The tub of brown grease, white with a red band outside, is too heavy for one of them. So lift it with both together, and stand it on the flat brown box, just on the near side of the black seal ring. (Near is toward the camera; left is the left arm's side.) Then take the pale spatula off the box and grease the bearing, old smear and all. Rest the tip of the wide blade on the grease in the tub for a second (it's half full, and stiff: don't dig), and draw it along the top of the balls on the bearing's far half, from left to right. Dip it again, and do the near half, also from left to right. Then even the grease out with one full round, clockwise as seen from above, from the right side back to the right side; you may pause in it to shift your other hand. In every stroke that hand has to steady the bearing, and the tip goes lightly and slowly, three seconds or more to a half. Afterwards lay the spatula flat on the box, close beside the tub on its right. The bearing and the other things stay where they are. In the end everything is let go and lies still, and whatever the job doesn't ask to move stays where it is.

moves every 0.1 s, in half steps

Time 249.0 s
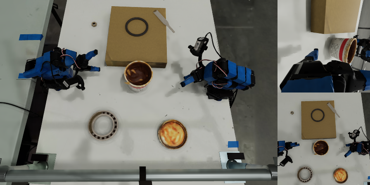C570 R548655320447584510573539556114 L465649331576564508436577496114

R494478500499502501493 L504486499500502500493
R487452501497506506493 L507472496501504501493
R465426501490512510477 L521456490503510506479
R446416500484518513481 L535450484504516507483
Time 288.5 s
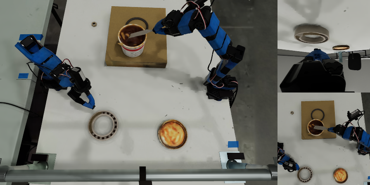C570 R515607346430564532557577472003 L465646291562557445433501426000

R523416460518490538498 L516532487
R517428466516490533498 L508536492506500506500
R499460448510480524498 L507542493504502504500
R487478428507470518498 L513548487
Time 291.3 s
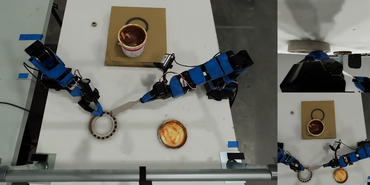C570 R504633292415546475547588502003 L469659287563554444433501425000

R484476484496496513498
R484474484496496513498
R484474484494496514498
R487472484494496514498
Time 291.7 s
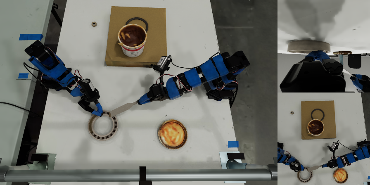C570 R502635291415547475548588502003 L469659287563554444433501425000

R492470486496496513498
R496466487494496514498
R497468489496498513498
R497468489496498513498
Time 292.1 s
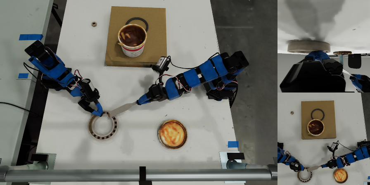C570 R501635290415546474547588502003 L469659287563554444433501425000

R497468489496498513498
R497474492496498510498
R497482494497500508498
R499492499
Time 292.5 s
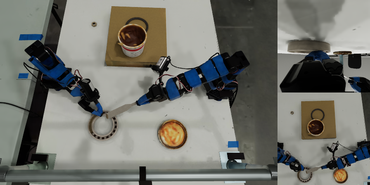C570 R501632289413542473543590501003 L469659287563554444433501425000

R500494500
hold
hold
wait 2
R487514496
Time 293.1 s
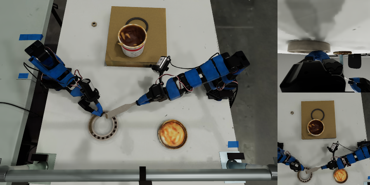C570 R500631289413540473542591501003 L469659287563554444433501425000

R475528491
R459540484
R448550482
R459538484
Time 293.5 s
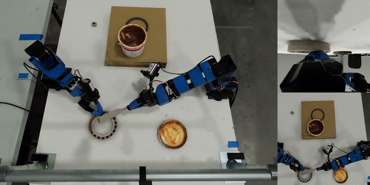C570 R492638286413540472542591501003 L469659287563554444433501425000

R462534487
R455532486500500497498
R470540490
R490546496
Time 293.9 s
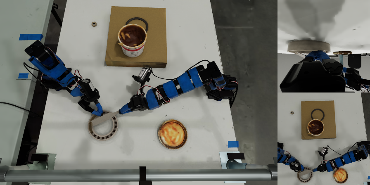C570 R485642284412538472540592500003 L469659287563554444433501425000

R501538493
R503528489501496496498
R504524484503496494498
R506524483501494493498
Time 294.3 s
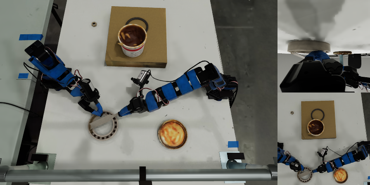C570 R485643282412536470538593500003 L469659287563554444433501425000

R509522483501494493498
R510522484503494492498
R511522486504494493498
R513520487503496492498
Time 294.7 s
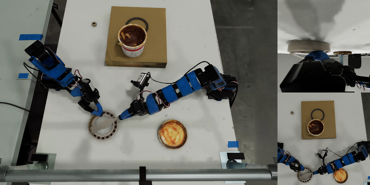C570 R486643279413536467537593501003 L469659287563554444433501425000

R513518487501496493498
R514518489503496494498
R517520489503494494498
R518520490504496493498
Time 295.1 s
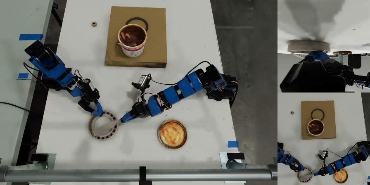C570 R487643276413535465537593502003 L469659287563554444433501425000

R521520490503496492498
R520518492504496493498
R521520493504496493498
R523520494503496494498
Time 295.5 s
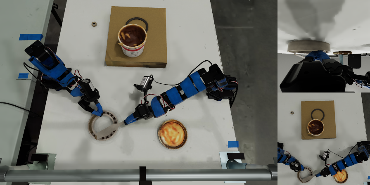C570 R491643274414536462537593503003 L469659287563554444433501425000

R524518496503496494498
R524518499504496493498
R524520499508494494498
R524520499511494497498
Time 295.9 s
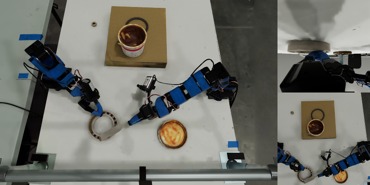C570 R494643274415535461536593505003 L469659287563554444433501425000

R524520501513494499498
R524520504514494497498
R524518507514494497498
R524518510514494497498
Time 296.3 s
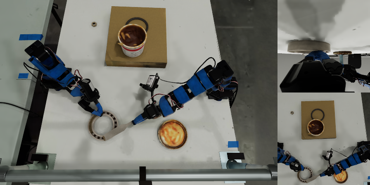C570 R498643274416536460533593514003 L469659287563554444433501425000

R524518513516496499498
R524518513514496500498
R523518514514496497498
R523516514514496497498
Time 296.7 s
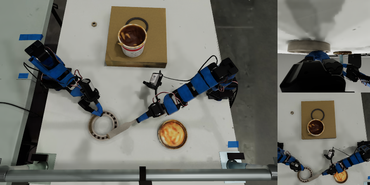C570 R502643276416536460529593522003 L469659287563554444433501425000

R521516516513498499498
R520516517513498499498
R518516518511500497498
R517518520508502494498
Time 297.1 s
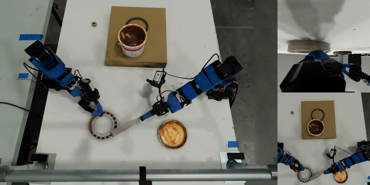C570 R505643277416536460526593528003 L469659287563554444433501425000

R517518520506502494498
R516516521506504494498
R514518525504506493498
R511516528504508493498
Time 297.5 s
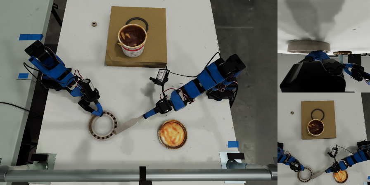C570 R508643279415536461526592528003 L469659287563554444433501425000

R508516528504508493498
R507516527504508493498
R506518528504508493498
R506516528503508494498
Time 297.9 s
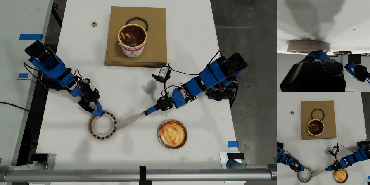C570 R509643283414536463527592527003 L469659287563554444433501425000

R503494523503506494498
R503472517504504493498
R501458513503504494498
R500450511
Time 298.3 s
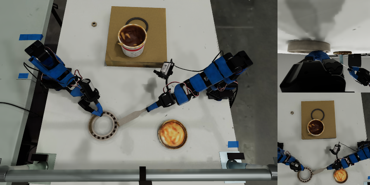C570 R510639285416542466533590529003 L469659287563554444433501425000

R497462508
R496486507
R497504508
R497504508
R497504508
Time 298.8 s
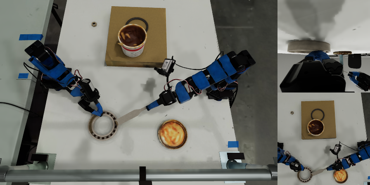C570 R510635285415540466531591529003 L469659287563554444433501425000

R499504507
R499504504
hold
hold
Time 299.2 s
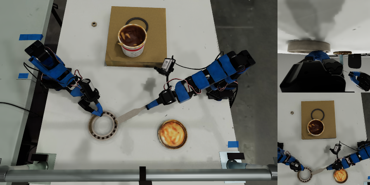C570 R509636286415541467532590528003 L469659287563554444433501425000

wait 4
R501508499487504496498 L499498501
R501518496473510490498 L499496501
R501530496467512487498
R504540493469510486498
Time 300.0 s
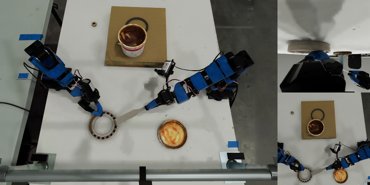C570 R508638286414538466537592509003 L469659287563555444433501425000

R506548494482506490498
R504548496493500496498
R504532490
R504520484500494494498
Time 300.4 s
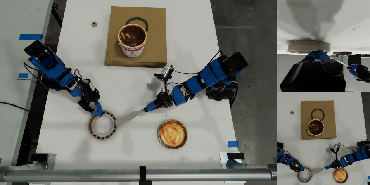C570 R508643285413536466537593502003 L469659287562555445433501425000

R504516479501492496498
R503514477503492494498
R501512476501492493498
R500514477501494493498
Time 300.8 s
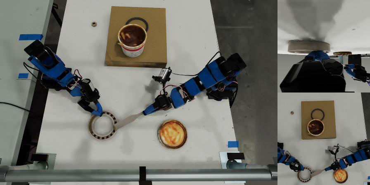C570 R507643282414536463537593503003 L469659287562555445433501425000

R499516479501494493498
R499516479503494494498
R496516479503494494498
R496516479506494494498
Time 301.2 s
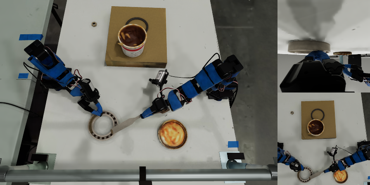C570 R504643280415536462537593504003 L469659287562555445433501425000

R494516480508492497498
R494516480513490499498
R493518482513492499498
R492516483513492499498
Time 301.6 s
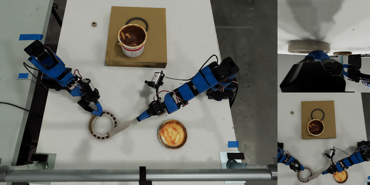C570 R501643277415536461534593512003 L469659287562555445433501425000

R492516486513494499498
R490516487513494499498
R489514489513494499498
R489514491513496499498
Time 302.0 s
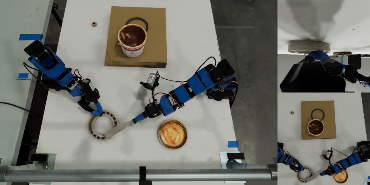C570 R498643275415536461530593520003 L469659287562555445433501425000

R489514494513496499498
R486516497513496499498
R486516497513496499498
R487514499511498497498
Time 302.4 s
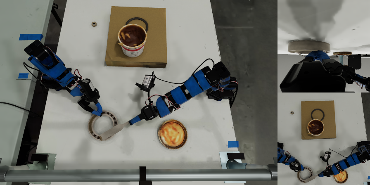C570 R495643273415536461527592528003 L469659287562555445433501425000

R487514501507500496498
R484514504
R486516508503504494498
R487516510501504496498
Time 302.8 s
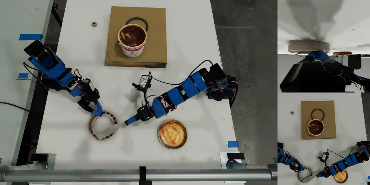C570 R491643273415536462526592529003 L469659287562555445433501425000

R486516511500504494498
R487516513501506493498
R489514514503504494498
R489514514503504494498
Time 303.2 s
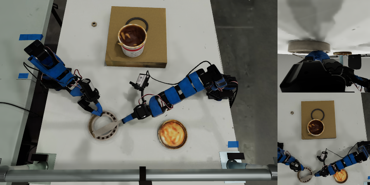C570 R488643275414536464527592528003 L469659287562555445433501425000

R490516516501506493498
R493516516500506494498
R494514517501506496498
R494512517501506496498
